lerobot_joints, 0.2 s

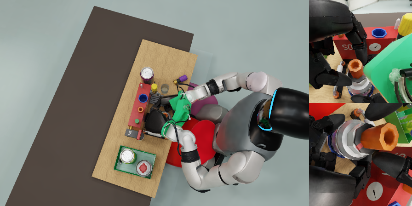R joints -23 -17 47 13 19 23 -17, 297 42 74, -10 86 -49, 99 12 0, 63, tips -1 47 136, -4 121 128, -42 41 60. L joints -28 28 -40 -18 42 50 -37, 296 38 137, -13 -27 -95, -92 40 1, 34, tips 3 -63 131, 0 -106 126, -42 -41 59. Camera 259 236 1110, 9 -24 -97, -93 -36 0
{"right_j1.pos": -22.6, "right_j2.pos": -16.9, "right_j3.pos": 46.8, "right_j4.pos": 12.7, "right_j5.pos": 18.9, "right_j6.pos": 22.5, "right_j7.pos": -16.9, "right_grip.pos": 67, "right_thumb_x.pos": -1.5, "right_thumb_y.pos": 47.0, "right_thumb_z.pos": 135.6, "right_index_x.pos": -3.8, "right_index_y.pos": 121.1, "right_index_z.pos": 128.5, "right_middle_x.pos": -42.2, "right_middle_y.pos": 41.3, "right_middle_z.pos": 59.8, "left_j1.pos": -28.2, "left_j2.pos": 27.5, "left_j3.pos": -40.3, "left_j4.pos": -18.1, "left_j5.pos": 42.1, "left_j6.pos": 50.2, "left_j7.pos": -36.8, "left_grip.pos": 37, "left_thumb_x.pos": 3.2, "left_thumb_y.pos": -63.1, "left_thumb_z.pos": 130.9, "left_index_x.pos": -0.3, "left_index_y.pos": -106.5, "left_index_z.pos": 126.2, "left_middle_x.pos": -42.4, "left_middle_y.pos": -40.7, "left_middle_z.pos": 59.1}

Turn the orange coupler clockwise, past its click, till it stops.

{"right_j1.pos": -22.6, "right_j2.pos": -16.9, "right_j3.pos": 46.8, "right_j4.pos": 12.7, "right_j5.pos": 18.9, "right_j6.pos": 22.5, "right_j7.pos": -16.9, "right_grip.pos": 20, "right_thumb_x.pos": -1.3, "right_thumb_y.pos": 47.7, "right_thumb_z.pos": 135.5, "right_index_x.pos": -4.0, "right_index_y.pos": 121.6, "right_index_z.pos": 128.5, "right_middle_x.pos": -42.2, "right_middle_y.pos": 41.3, "right_middle_z.pos": 59.7, "left_j1.pos": -27.9, "left_j2.pos": 27.7, "left_j3.pos": -41.0, "left_j4.pos": -19.0, "left_j5.pos": 43.7, "left_j6.pos": 51.2, "left_j7.pos": -36.8, "left_grip.pos": 44, "left_thumb_x.pos": 3.4, "left_thumb_y.pos": -64.0, "left_thumb_z.pos": 130.7, "left_index_x.pos": -0.1, "left_index_y.pos": -106.0, "left_index_z.pos": 126.1, "left_middle_x.pos": -42.4, "left_middle_y.pos": -40.7, "left_middle_z.pos": 59.1}
